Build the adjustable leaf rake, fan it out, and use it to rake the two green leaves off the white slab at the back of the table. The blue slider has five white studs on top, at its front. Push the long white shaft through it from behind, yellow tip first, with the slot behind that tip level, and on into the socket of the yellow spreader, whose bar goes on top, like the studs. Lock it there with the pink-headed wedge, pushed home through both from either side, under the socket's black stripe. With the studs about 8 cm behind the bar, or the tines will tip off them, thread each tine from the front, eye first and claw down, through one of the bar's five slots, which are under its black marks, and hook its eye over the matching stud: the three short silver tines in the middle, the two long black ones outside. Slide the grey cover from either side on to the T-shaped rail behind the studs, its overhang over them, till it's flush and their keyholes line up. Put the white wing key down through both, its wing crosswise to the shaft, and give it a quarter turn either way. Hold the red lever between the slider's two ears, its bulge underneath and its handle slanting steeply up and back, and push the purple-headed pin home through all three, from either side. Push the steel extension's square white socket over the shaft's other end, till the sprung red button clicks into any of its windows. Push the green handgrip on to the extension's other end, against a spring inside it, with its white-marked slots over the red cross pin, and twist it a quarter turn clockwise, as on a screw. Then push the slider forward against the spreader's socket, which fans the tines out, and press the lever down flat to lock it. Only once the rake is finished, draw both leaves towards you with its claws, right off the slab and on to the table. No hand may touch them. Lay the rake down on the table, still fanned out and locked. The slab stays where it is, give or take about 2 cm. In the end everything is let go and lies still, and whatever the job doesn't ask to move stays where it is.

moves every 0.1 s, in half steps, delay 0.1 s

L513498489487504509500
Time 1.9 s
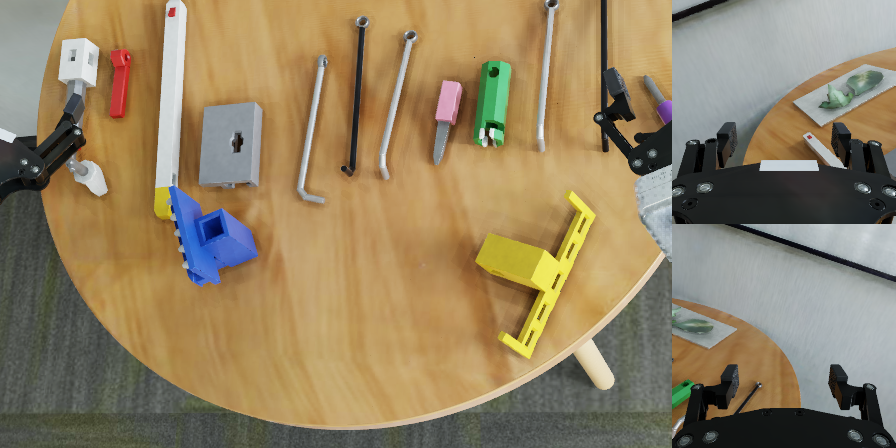C566 R512642323481509598407529480070e538615182 L396644335534517592413468538070e344612201

L526494479476508520500
L538482474472510523500
L540484474472512523500
L540486474474514521468
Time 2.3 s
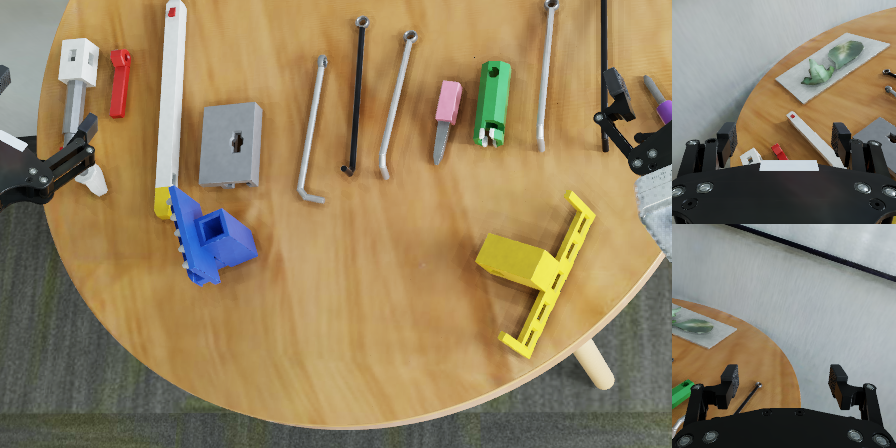C566 R512642323481509598407529480070e538615182 L401645330534542584421464550070e341609203

L536492476472512521468
L536498476472514521478
L538498476474516521495
L534502477472514521500
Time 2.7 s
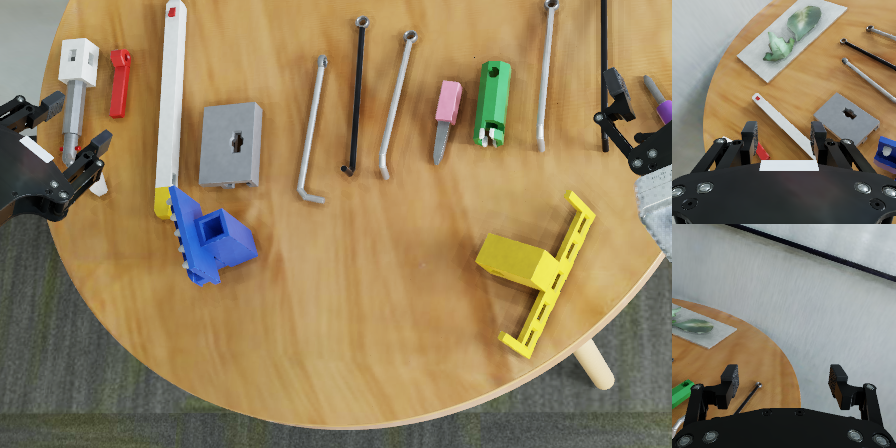C566 R512642323481509598407529480070e538615182 L408646324534563570432465565039e340604212

L536504476472514521500
L536504480472516519500
L536506478472518519500
L532504481472518519500
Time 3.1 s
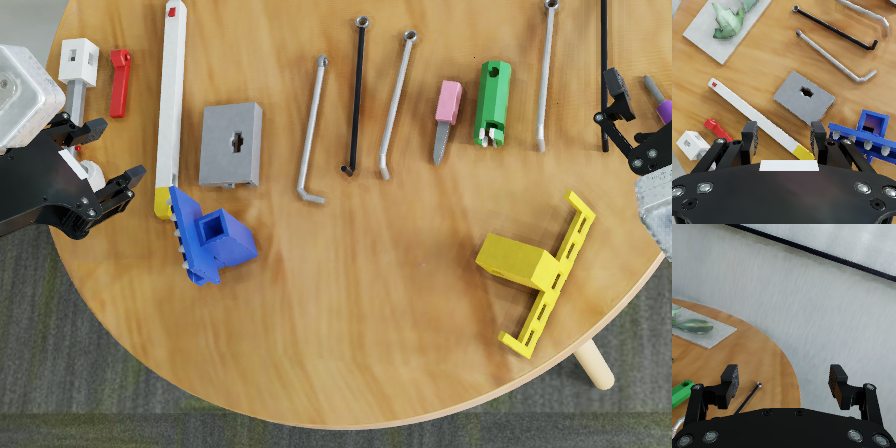C566 R512642323481509598407529480070e538615182 L415648318530581550445472579039e343598224

L532506479472518517500
L532508481472516517500
L532508479472516517500
L532508479472518517500
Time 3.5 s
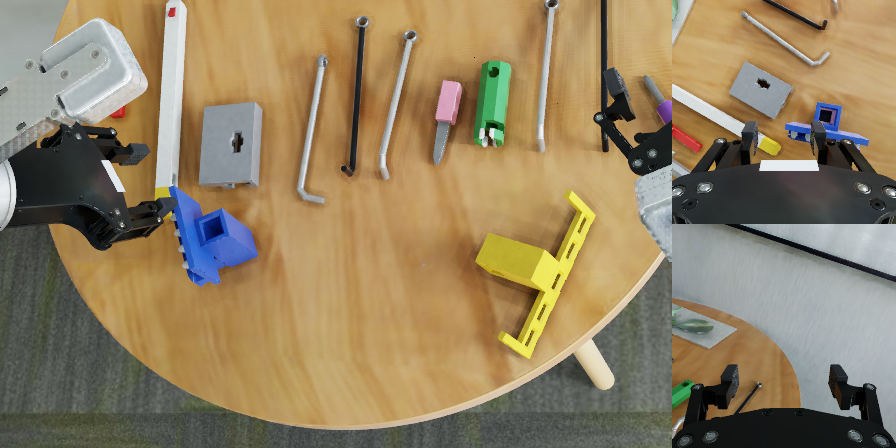C566 R512642323481509598407529480070e538615182 L422650312525593527458486590039e348590237

L524506483473516515500
L515504492483510510500
L508510497491506507500
L506518495492504505500
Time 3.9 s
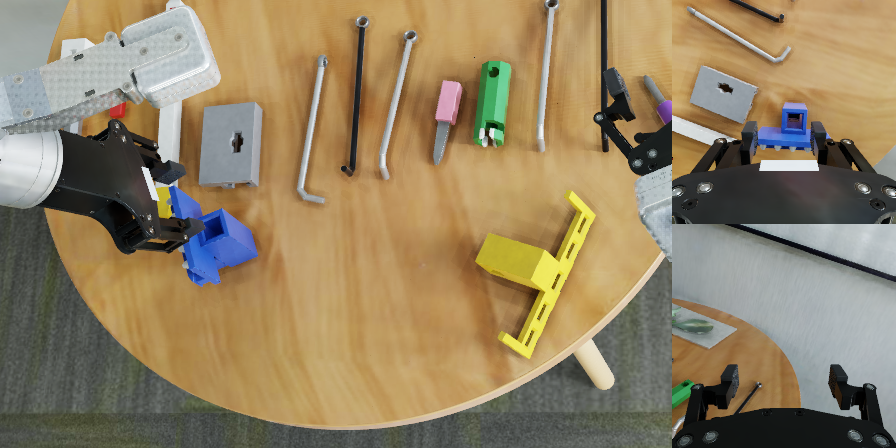C566 R512642323481509598407529480070e538615182 L425652309520597512466496594039e355583245

L506518495494504503500
L504514498496504502500
L504514498496504502500
L506514497494502503500e511486511
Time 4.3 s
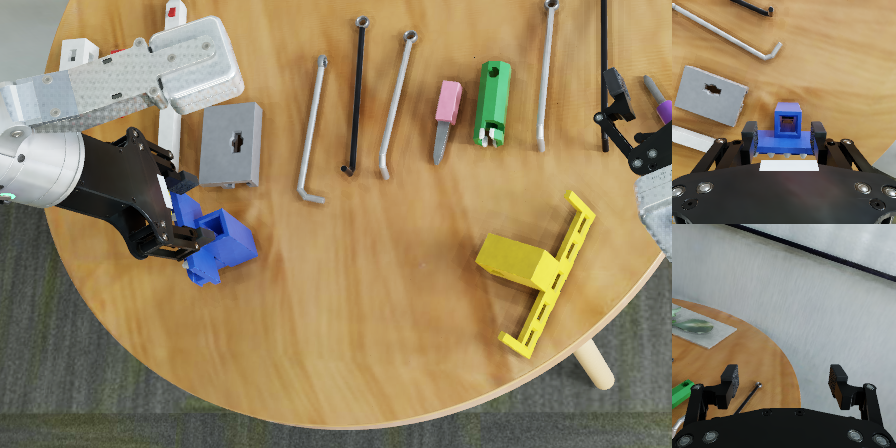C566 R512642323481509598407529480070e538615182 L426655308519598508469499595039e358582247

L504514496494502503500e511486511
L500508500
hold
hold
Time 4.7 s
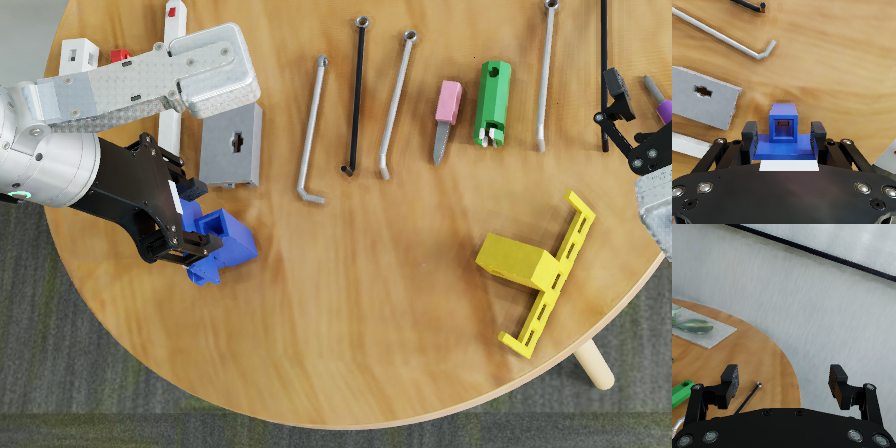C566 R512642323481509598407529480070e538615182 L427657308517598505469501595039e360581248

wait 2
L504512500
L504522502
L502528500
L500520500
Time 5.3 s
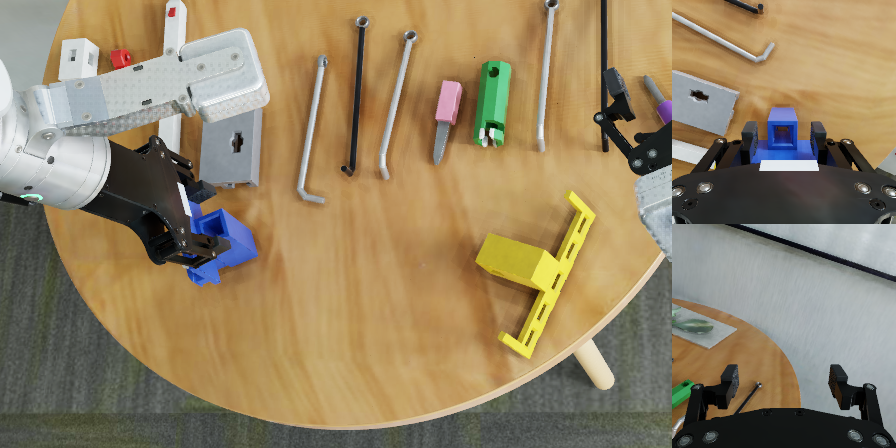C566 R512642323481509598407529480070e538615182 L427660308518598505470501595039e361582248

L502516500
L502514502
L502516502
L500514502
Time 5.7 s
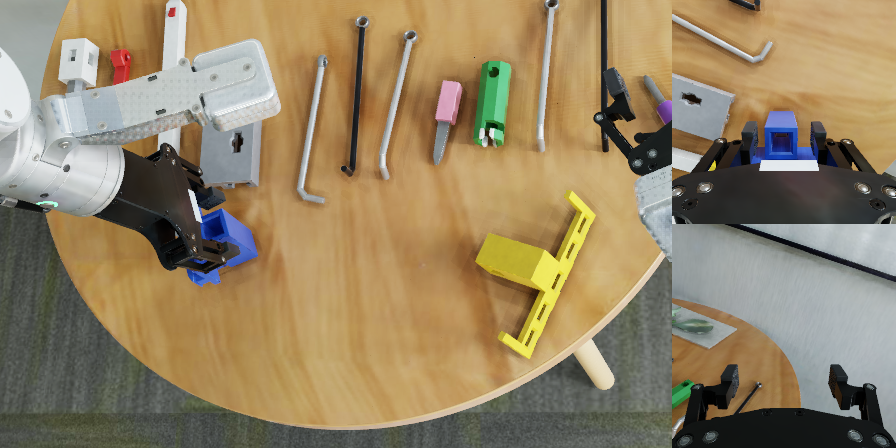C566 R512642323481509598407529480070e538615182 L428663308518598505470501595039e362584248

L500512502
L500510502
L500506502500500500461
L500504502500500500461
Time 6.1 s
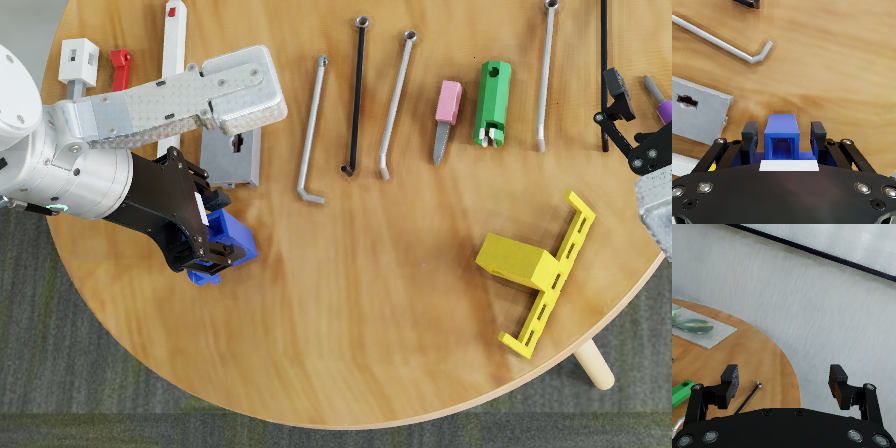C566 R512642323481509598407529480070e538615182 L428665308518598505470501595027e362584247

L500502500502500500473
L500500500502500500476
L498502500500500500477
L496502500500500502477
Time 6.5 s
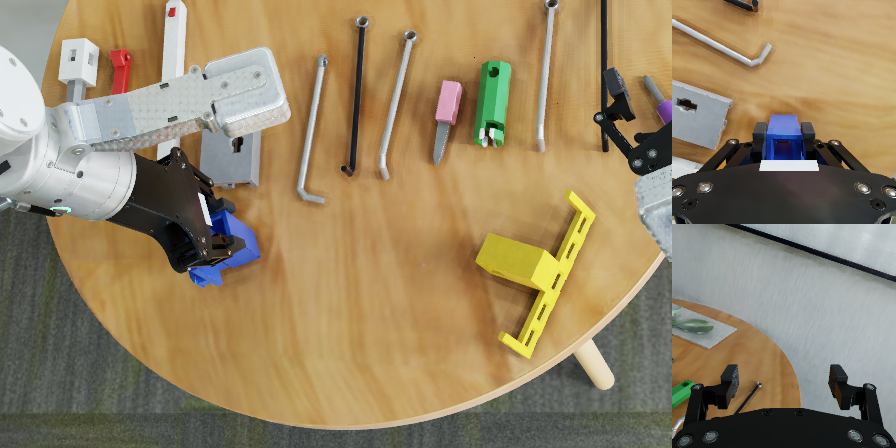C566 R512642323481509598407529480070e538615181 L429665308518598505470501595024e362585247

L496502500
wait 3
R483500476495502515500 L498470500500498500490
R467500451493504531500 L498440500500496500490
R470502459494502523500 L503446506
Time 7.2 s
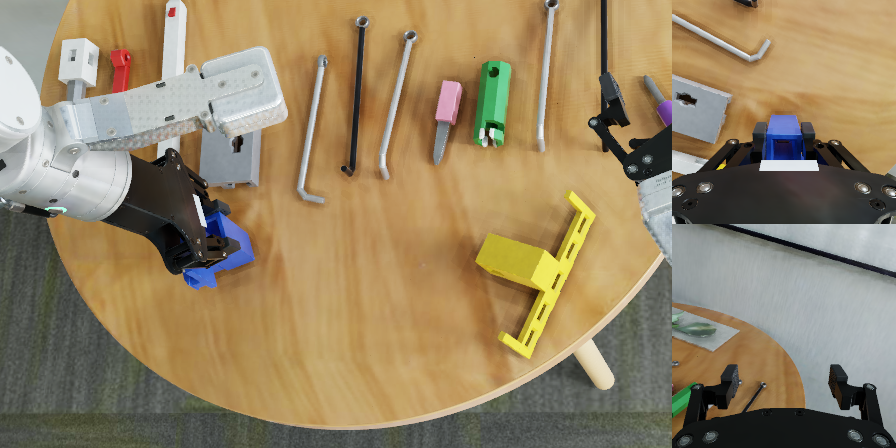C566 R509641319482509598404519480070e538616178 L428660308517598505469501595024e361584247

R470504459494502523500 L506470501505486493490
R465498449493504531500 L507484493507472491490
R470504459492502523500 L507490493505480491490
R470504463492502523500 L511492491505480489490
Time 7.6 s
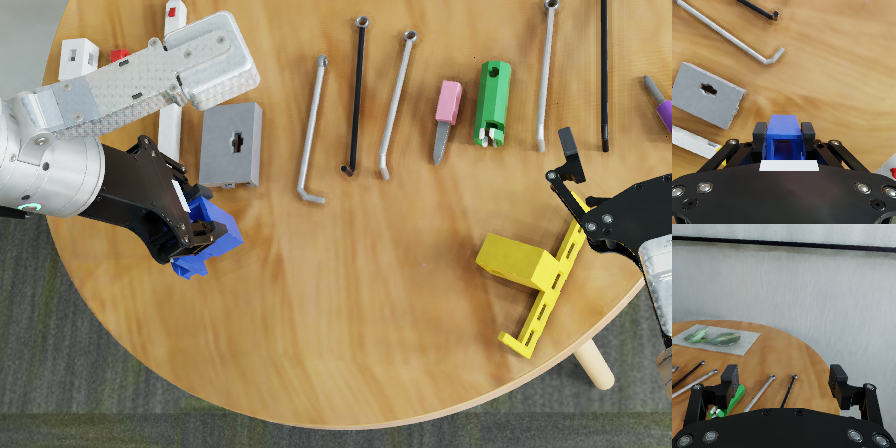C566 R503642311482511598402502481070e535617170 L429656307519597511457498590024e358585245

R468498457493504533500 L508492495509470487490
R455502448490504539470 L505494491509466487490
R457502452490504539470 L503494492509464487490
R458500462490504537479 L505494489508464483490
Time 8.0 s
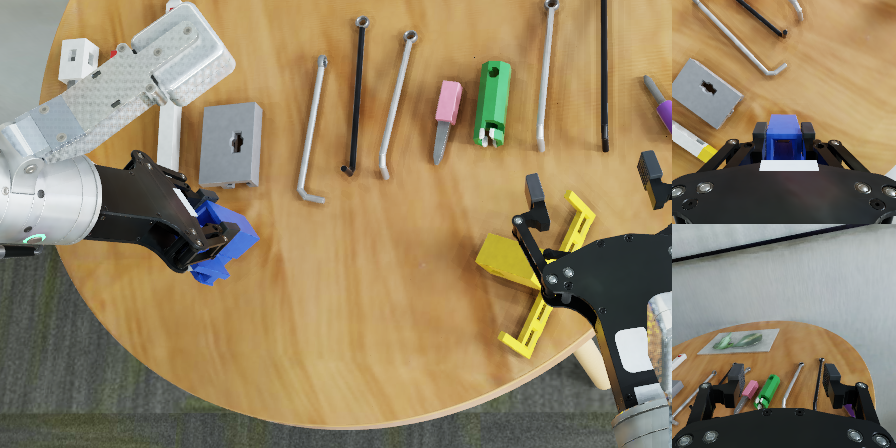C566 R495642302481512598404476485045e531618162 L431655307524594523437497578024e353589241

R458500466490506537495 L509494487508466481490
R457498470492506537500 L511494487506466479490
R457500472492506539500 L515492488506466477490e492540457
R459500474490506539500 L515490488506468475490e482524464
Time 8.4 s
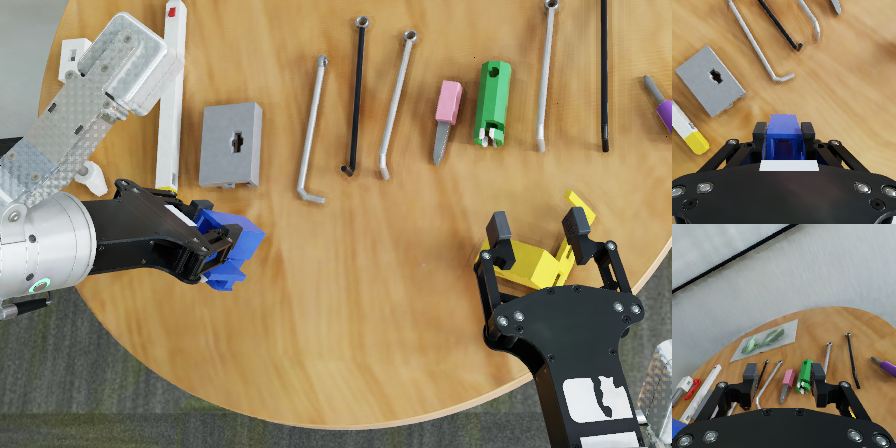C566 R487642296482513597414450491041e525620156 L433653305530589534420504560024e352599231

R459500474490506539500 L505492491506468479490
R457500472490506537500 L507494489506468477490
R457502472490506537500 L511494489506468475490
R457500474492506539500 L513494489503470474490e488520463
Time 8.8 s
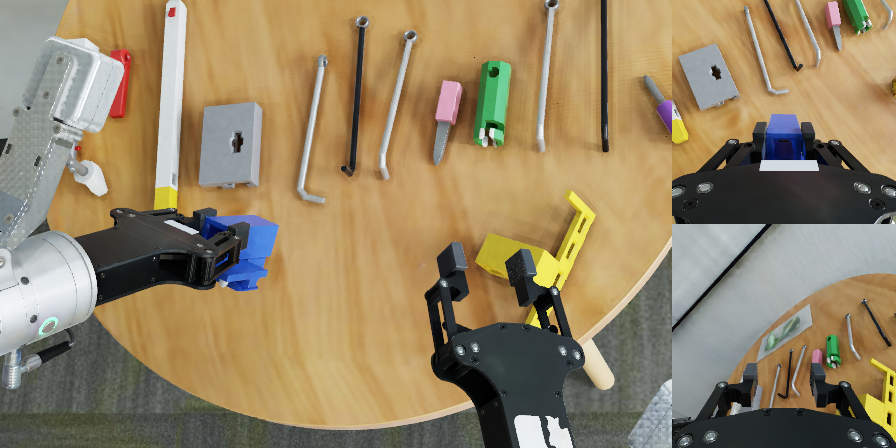C566 R479642291482516597430429499041e517621151 L434652304534582546410514540024e350605223

R458500478492506539500 L511492489503470474490e490516465
R456500482490506539500 L505494491504472476490
R459498488490506539500 L507494489501472472490
R459498494490506537500 L507494491503472472490
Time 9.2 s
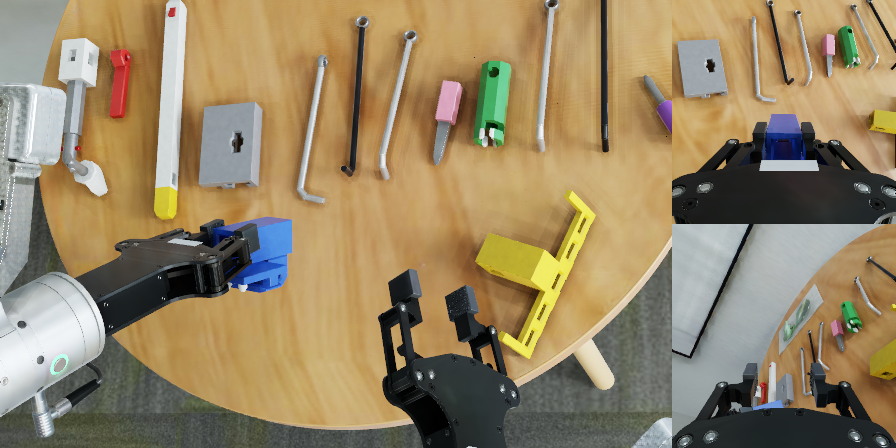C566 R471642288482517597453412507041e509622148 L436651302538574555408532522024e349609215

R460498500492508537500 L509492489503472472490
R460498506492508539500 L511494487501474470490
R461500508490506539500e483508516 L509492491501476468490
R461500512490506537500e494508523 L507494491503476468490
